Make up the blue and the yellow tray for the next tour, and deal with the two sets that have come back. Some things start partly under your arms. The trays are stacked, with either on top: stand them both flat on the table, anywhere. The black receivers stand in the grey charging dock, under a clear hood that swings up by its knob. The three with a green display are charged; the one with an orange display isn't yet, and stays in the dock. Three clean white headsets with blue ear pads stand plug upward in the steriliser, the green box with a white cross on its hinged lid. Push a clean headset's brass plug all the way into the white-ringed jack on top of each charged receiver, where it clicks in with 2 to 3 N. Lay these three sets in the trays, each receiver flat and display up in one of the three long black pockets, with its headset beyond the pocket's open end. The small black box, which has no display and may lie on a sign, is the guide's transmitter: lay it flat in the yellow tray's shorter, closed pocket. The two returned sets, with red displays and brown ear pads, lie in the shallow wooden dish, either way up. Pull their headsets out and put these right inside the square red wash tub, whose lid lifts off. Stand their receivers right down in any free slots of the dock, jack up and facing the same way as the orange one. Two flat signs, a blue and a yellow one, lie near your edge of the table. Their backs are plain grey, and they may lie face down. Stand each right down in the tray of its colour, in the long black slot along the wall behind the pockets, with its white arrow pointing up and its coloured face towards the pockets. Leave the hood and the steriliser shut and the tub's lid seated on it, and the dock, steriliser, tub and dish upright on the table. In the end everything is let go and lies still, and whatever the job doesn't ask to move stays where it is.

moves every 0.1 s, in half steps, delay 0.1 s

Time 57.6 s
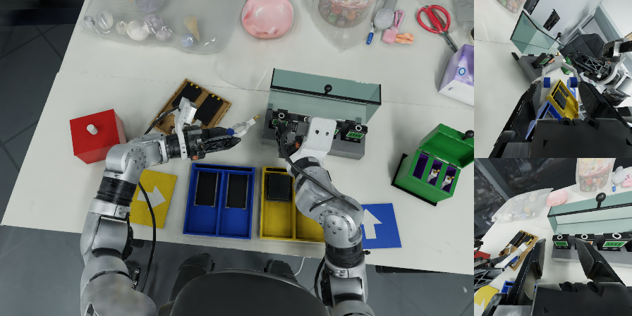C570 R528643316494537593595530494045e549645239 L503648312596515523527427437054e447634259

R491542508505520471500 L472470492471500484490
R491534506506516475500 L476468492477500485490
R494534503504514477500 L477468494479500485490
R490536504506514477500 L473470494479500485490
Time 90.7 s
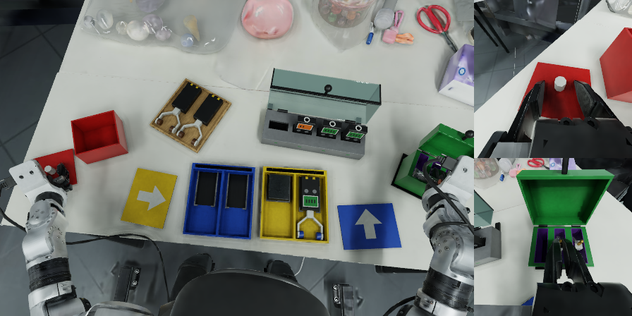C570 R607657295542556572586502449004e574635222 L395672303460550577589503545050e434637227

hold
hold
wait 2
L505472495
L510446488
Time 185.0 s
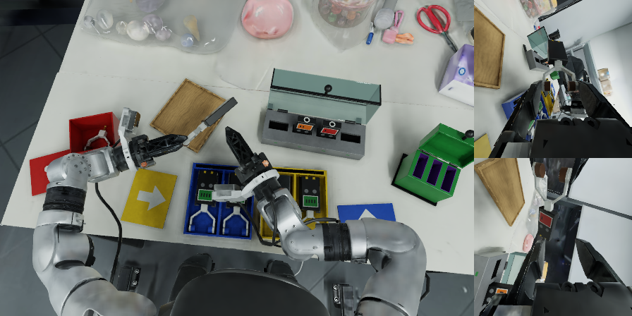C570 R502633309451498587483402489045e562623255 L480642308595502532513406468054e434626253

R498484500505500505500 L515466483487508470490
R498490500 L511472490492504477490
R498492498 L509480490491504481490
R496494499 L507480491493502481490
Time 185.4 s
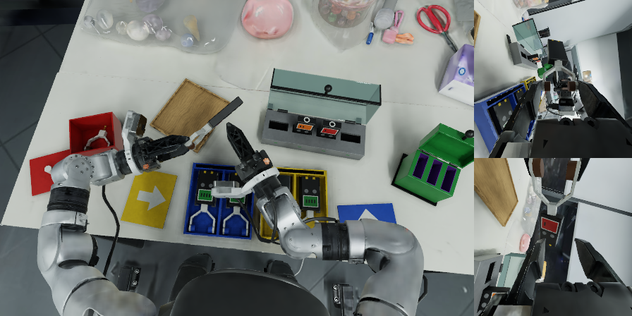C570 R502632310452495587486402486045e561624254 L483638305595491529498403475054e435628254

R496494499 L508480489491504479490
R498494498 L508478489491504479490
R500496498 L510476488491504479490e512520498
L505482493493502483490e512518498
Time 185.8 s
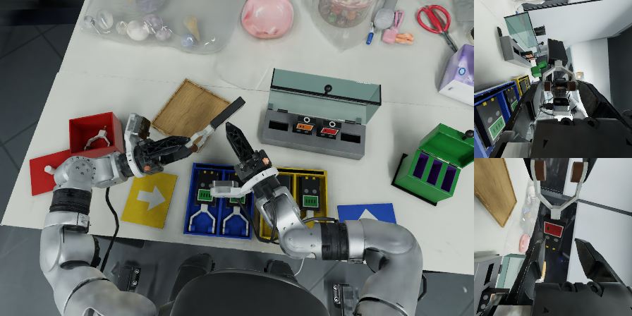C570 R502631309451494587487402486045e561624254 L484636303595485527490402481054e436629253

L503488495498502488490
L498494500
L500492500
L502490500
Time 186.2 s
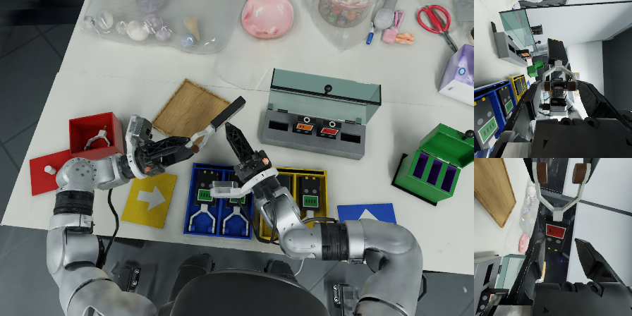C570 R502631309451493587488402485045e561624254 L484635303595482527486402483054e437631253

L502490500
L502492500
L502494500
L502494500
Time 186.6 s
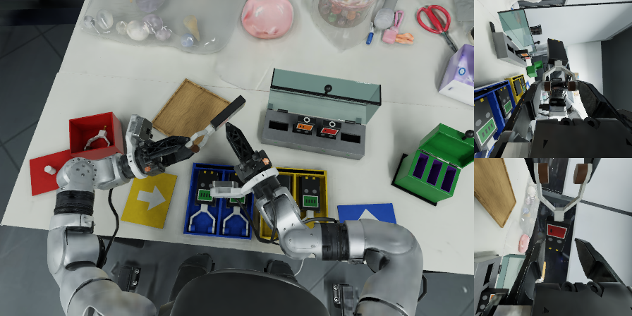C570 R502631309451493587488402485045e561624254 L484635303594481527485403483054e437631253

L500496500
hold
hold
hold
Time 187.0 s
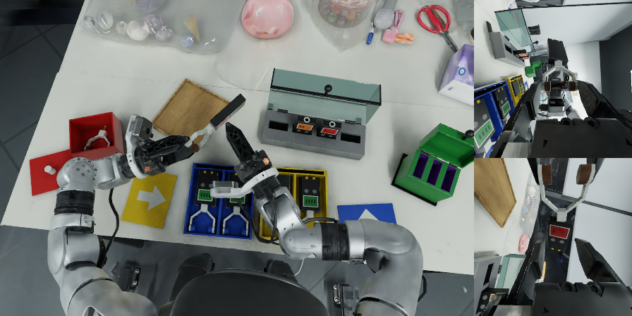C570 R502631309451493587487402485045e561624254 L484634303594479527484403483054e437631253

hold
R497502509506498513511
R494502515513494528511
R492502526516494534507
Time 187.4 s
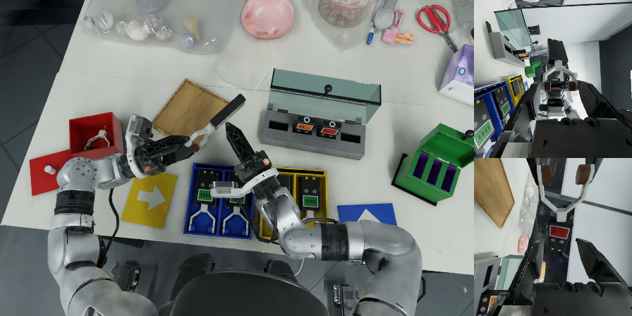C570 R502631310451489587492402483052e561626253 L484634303594479527483403483054e437631253

R490496528515494532500
R494496523512498522500
R495496517504498513500
R494496515501498506500
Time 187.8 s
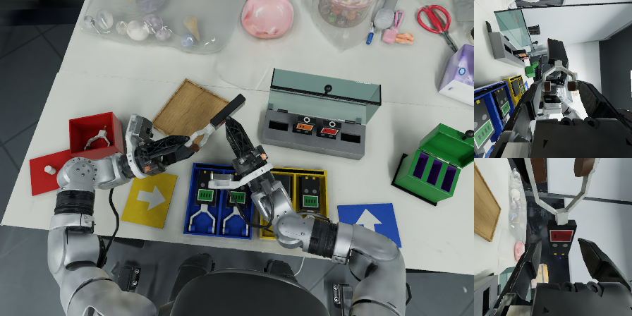C570 R500631314452474584509404475055e558631252 L484634303594479527484403483054e437631253

R490496516
R488494516
R488494516
R494496511
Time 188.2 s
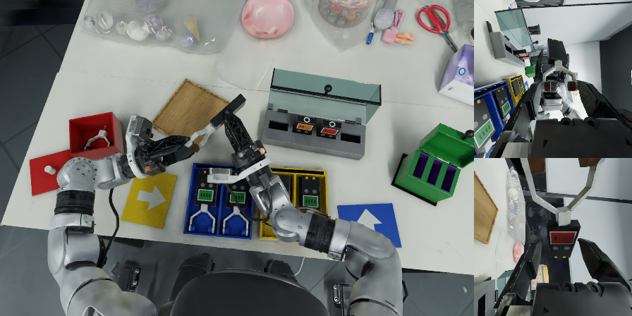C570 R500631316452473584510404475055e556631253 L485634303594480527484403483054e437631253

R495496507
R496496501
R496496501
R496496501
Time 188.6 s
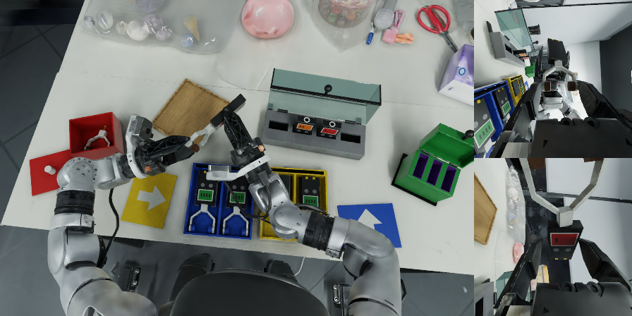C570 R499631317453473584510404475055e555631253 L485634303594480527484403483054e437631253

R494496501
R496496501
R498498500
hold
hold
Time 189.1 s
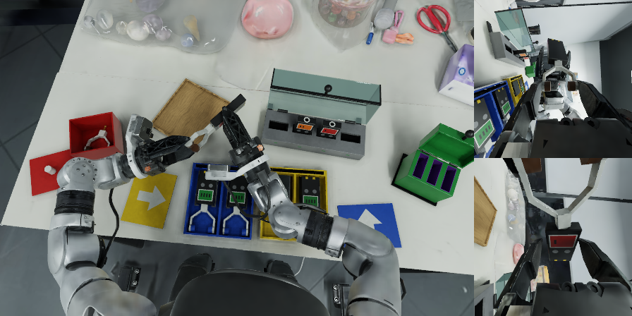C570 R499630317452473584510404475055e555630253 L485634303594480527484403483054e437631253

R500500500500500500473
R500500500500500500473
R500500500500500500485
R500500500500500500490
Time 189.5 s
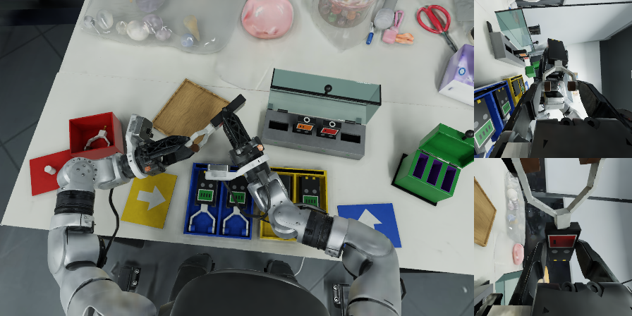C570 R499630317452473584510404475040e555630253 L485634303594480527484403483054e437631253

R500500500500500500490
R500500500500500500490
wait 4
L500494498493500507490
L500490498486500514490
L495490493490500512490
L488494488495500505490
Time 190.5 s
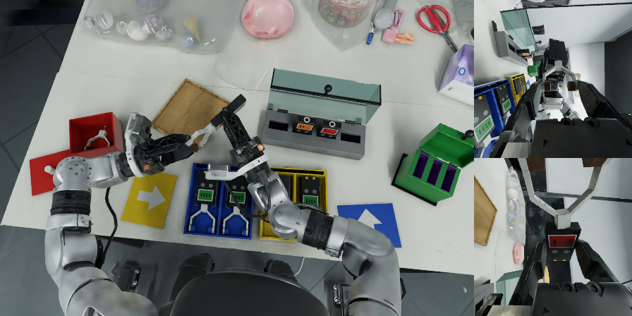C570 R499630317452473584510404475040e555630253 L484634303595486528489401487054e436630253

L483500485
L483500485
R504500501 L485502484
R507502503 L486504486
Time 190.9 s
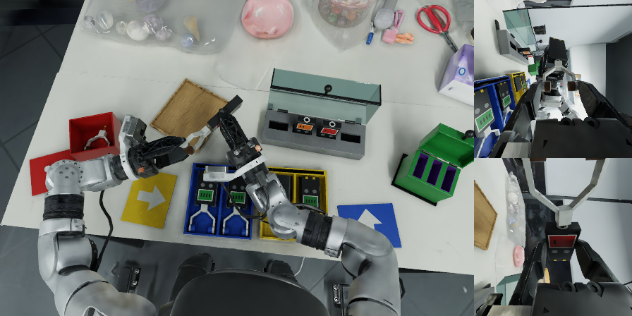C570 R498630317451473583512404475040e555631253 L482633301595487528490401488054e435629251

L486504486
L486504486
L488506488
L493504493
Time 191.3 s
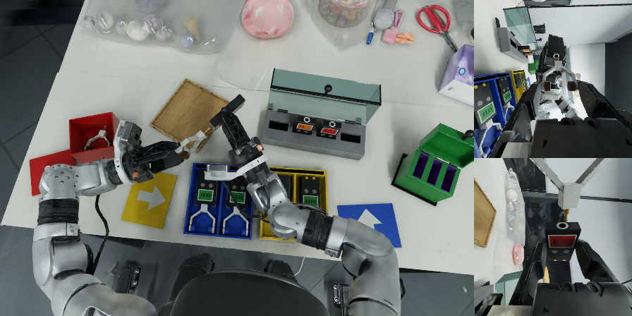C570 R498630317452473583511404475040e555631253 L480633299595486528489401488054e433629249

L495506497
L497506496
L497506496
L498506498
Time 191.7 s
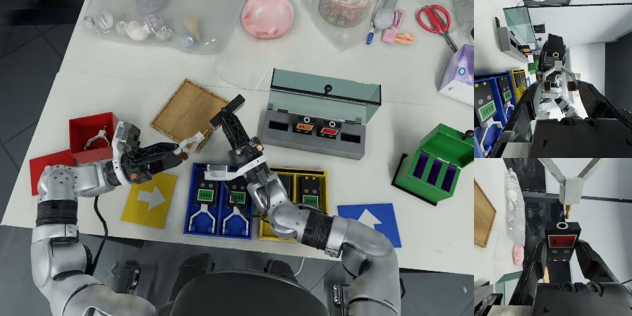C570 R498630317452473583511404475040e555631253 L480633298595486528489401488054e433629249

hold
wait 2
R518494501494506515490 L494506503503500516490
R539490502488510528490 L491512506507500531490
R555484501484512541490 L487516508509500543490
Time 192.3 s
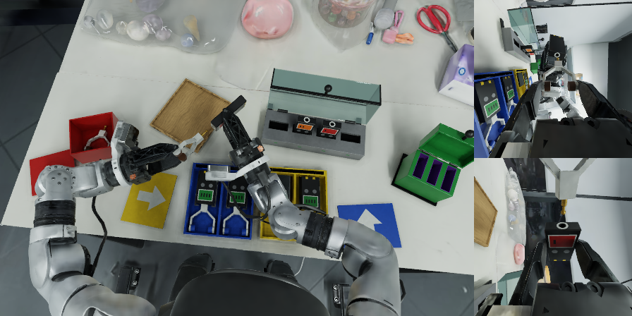C570 R500631317454473585514404477040e556631252 L479635298596492528495401488054e432628249

R559478502485512543490 L487516510511500543490
R559478500485510545490 L482520513511500543490
R561480498487510545490 L478524514511500543490
R564482498487510545490 L472528515511498545490
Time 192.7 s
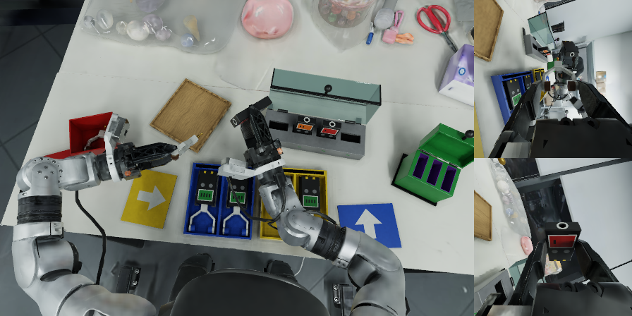C570 R511630317469473591535408484040e559634247 L475638300595515528521404482054e430623249

R566482497487510545490 L468530515511498545490
R570484497485510545490 L462528518513498544490
R572486496485510545490 L457528521511498545490
R574486496487510547490 L453526522511498543490
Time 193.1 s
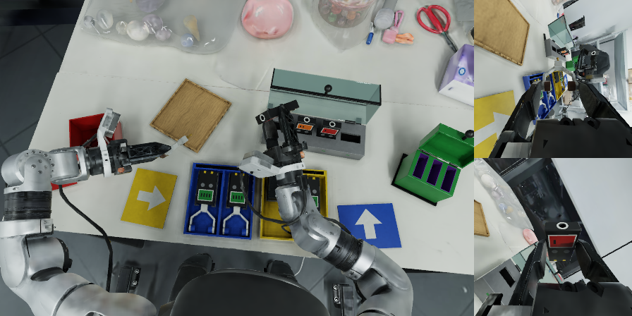C570 R523629317483476596556418489040e563637241 L469643302587538531546414476054e428619250

R572490496487510545490 L449524523513496542490
R574490496485510545490 L445522521513496544490
R576490496485508545490 L443518524513496544490e493468497
R576492494487508545490 L437516524513494544490
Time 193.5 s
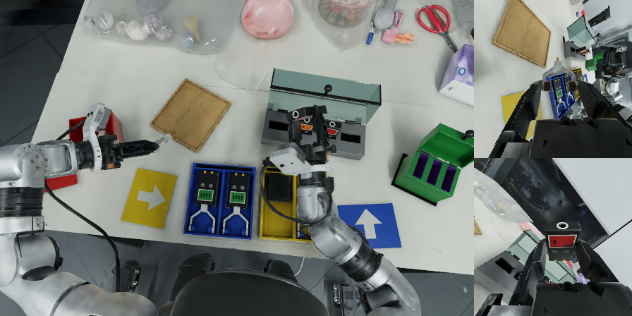C570 R537629316497483598574433491040e566638235 L460647306574557536567431472054e427614250

R576494496487510545490 L434512527515494544490
R574494496487510545490 L434510527515494544490
R576496496487510545490 L430506528513494544490
R574504496485510545490 L428502528515492544490
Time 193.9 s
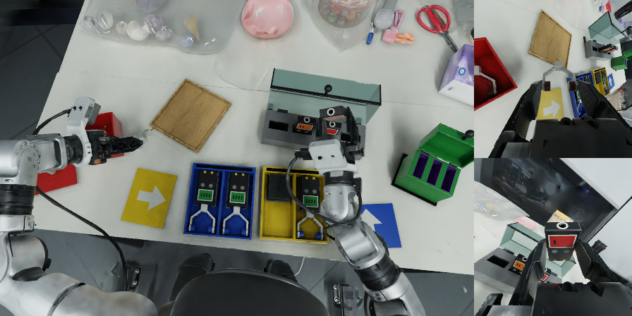C570 R551629315508492599588454490040e568638230 L449649310557571542582452469054e426609250

R571510499485510545490 L424498529515490544490
R565520501485510543490 L421498527516490546490
R561530504485510543490 L421496525516490546490
R548550510483510543490 L423492525515492544490
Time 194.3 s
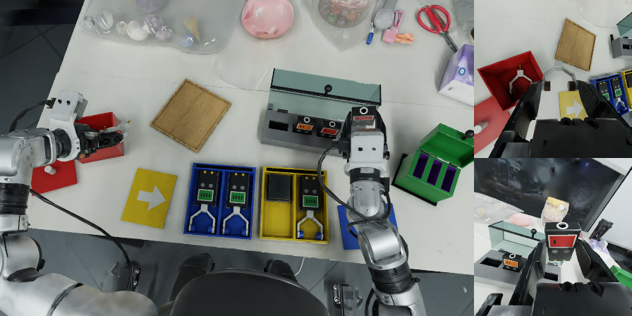C570 R563631315516504599596476486040e569639228 L437649314535579551593477470054e426607249

R533564517485508543490 L427492524515492542490
R518554513489506530490 L444494517511494531490
R506544513493504521490 L467494511507496519490
R498536512497502517490 L483496505504498510490
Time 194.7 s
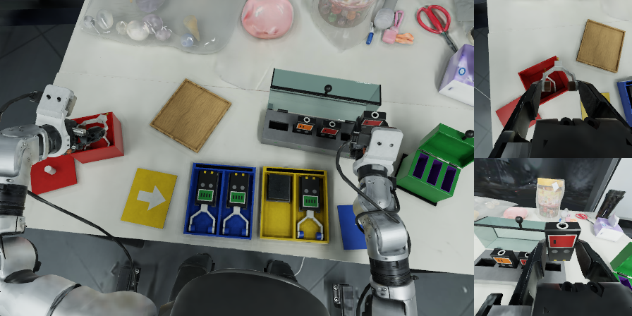C570 R569641317520517596598495480040e566641229 L427648317518580557596498472054e426606249

R494538513496500515490 L488498502503498506490
R494530511498500512490 L490496502
R492524511499498508490 L492494503
R489518510501498506490 L495492505
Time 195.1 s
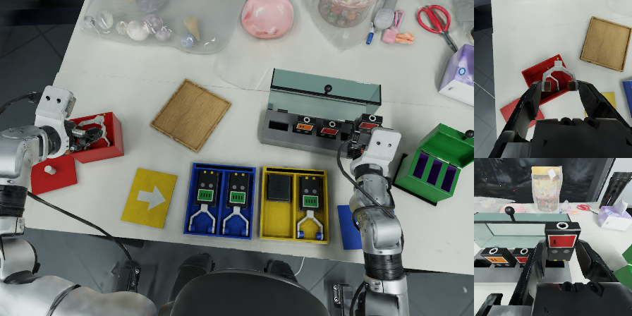C570 R570648318521522595597502478040e564642229 L426649317516580557596501473054e426606248

R489514508 L495496505
R489512506 L496496503
R488510504
R488510504
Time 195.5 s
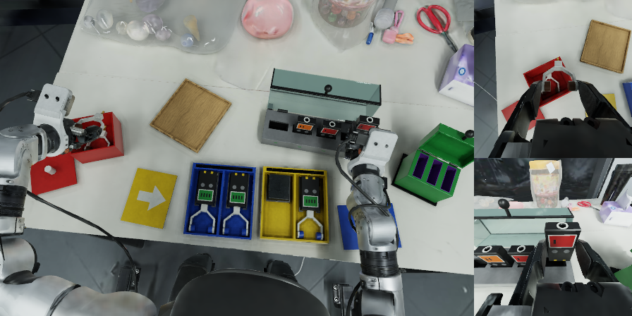C570 R570652319522522595597504477040e563643230 L426648318515580558596501473054e426606248

R488510502
R488508502
R488502500
R488500500
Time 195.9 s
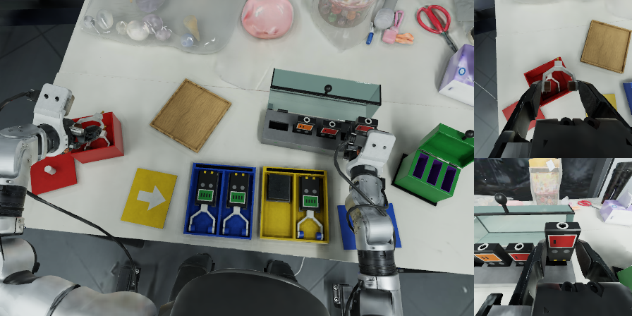C570 R570653319522522595597504477040e562643230 L425648318515580559596502473054e426606248

R488498502
R488496502
R488496502
R490496502
R492496501
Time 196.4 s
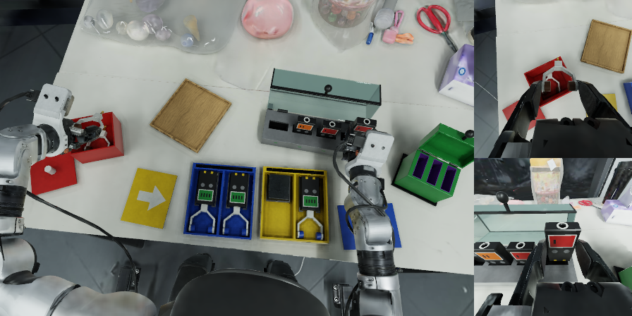C570 R569654319521522595597504478040e562643230 L425648318515580558596502473054e426606248

R496498501
hold
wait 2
R498506500 L490524500498508500490
R498512498498500500490 L480548501498518502490
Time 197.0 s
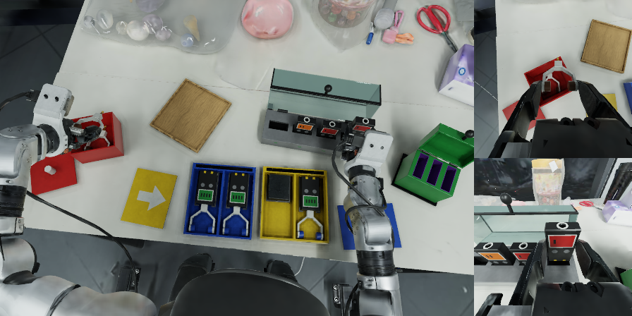C570 R568653320520521596598504479040e562643230 L425648318515580559596502473054e426606249

R500516498 L482566499496514503490
R502516498 L494562499498508502490
R502514500 L502550500
R502510500 L504532499
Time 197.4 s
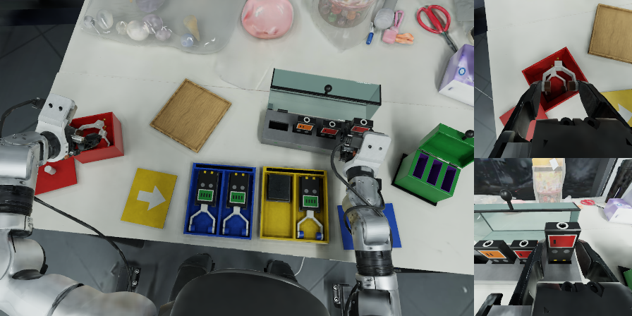C570 R568655320520522596598505479040e562644230 L422657318518580557594502467054e426610249

R502512500 L502516502
R502512500 L502508500
R502518500 L504508499
R502522500 L506506499
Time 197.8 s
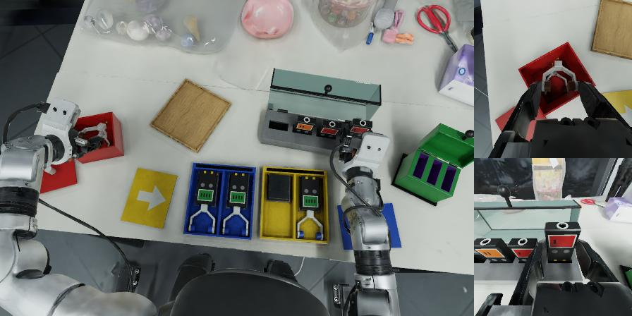C570 R568656320520522596598505479040e561644230 L422660318518580557594503467054e426611249

R502524498 L506506499
R502526498 L504504499
R500530498 L504502499
R500536498494502499490
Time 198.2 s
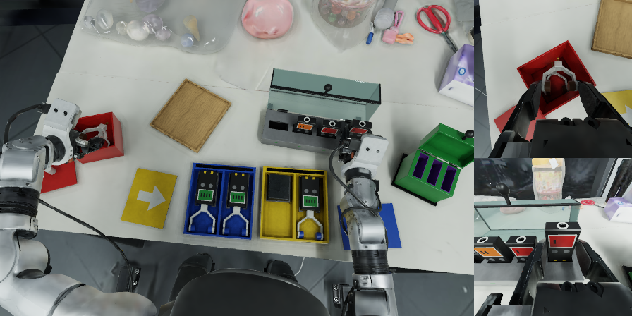C570 R568657320520519596598505479040e560644230 L422660318518580557594503467054e427612249

R499542496490500500490
R497542494488500500490
R497538494488500500490
R497538492488500500490
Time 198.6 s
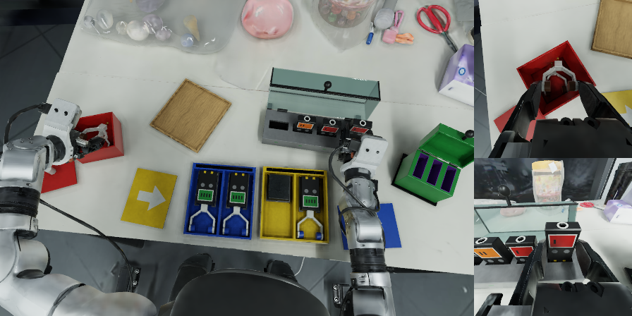C570 R569657321520516597597506479040e560644230 L422660318518580557594503466054e427612249

R497536492486500500490
R497536492486500500490
R497536492486500500490
R497538492486500500490
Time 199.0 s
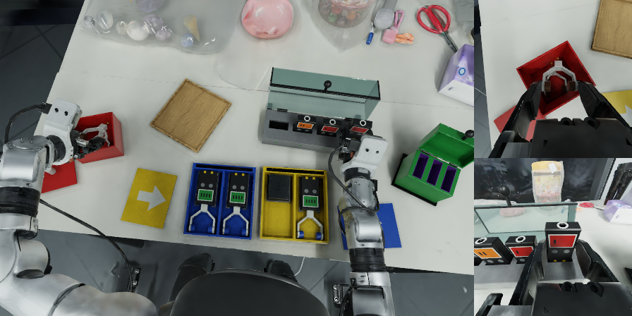C570 R569657321521515597597506478040e560644230 L423660318518580557594503466054e427612249

R497538492486500500490
R497536492486500500490
R496538490486500500490
R496538490486500500490
R497536492486498500490
R497536492486498500490
R496538490486500500490
R497524494488498500490
R499508496488496498490
R500494498489494498490
R502472502496494499490
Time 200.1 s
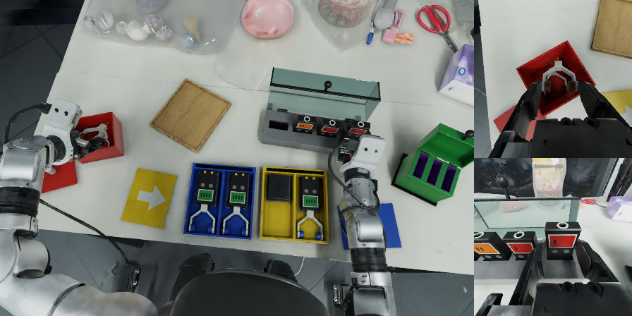C570 R568659320519520596598504480040e560644230 L423660318518581557594503466054e427612249

R505480503
R503496504
R502508502
R502510502
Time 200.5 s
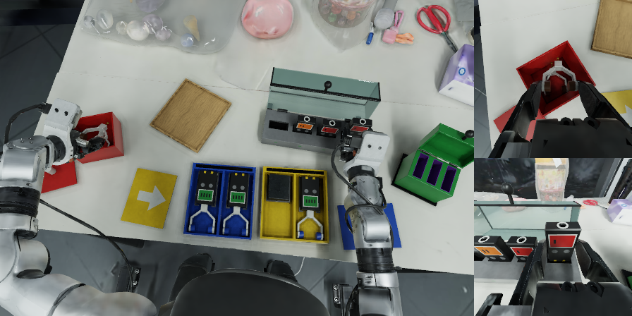C570 R568656321517522596598503482040e562643230 L423660318518581557594503466054e427612249

R502514502
R502520502
R500526500
R500530498
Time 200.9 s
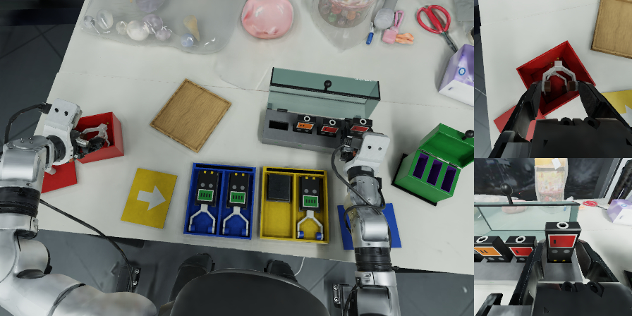C570 R569657321517519597598504482040e561643231 L423660318518581557594503466054e427612249

R499536496494500499490
R499542496492500499490
R499546496489500498490
R497544494488500498490
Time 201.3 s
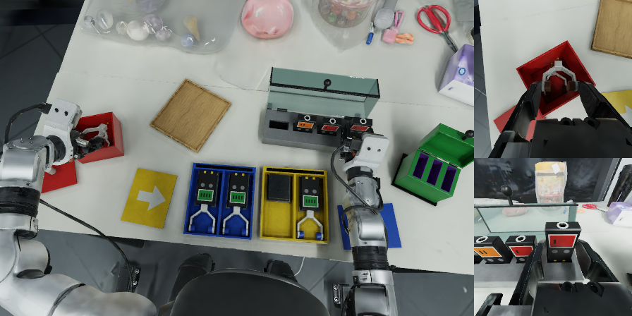C570 R569657322517514598598505482040e560644231 L423660318518581557594503466054e427612249

R499544492486500500490
R498544490484502501490
R498542490484502501490
R496542490484500501490
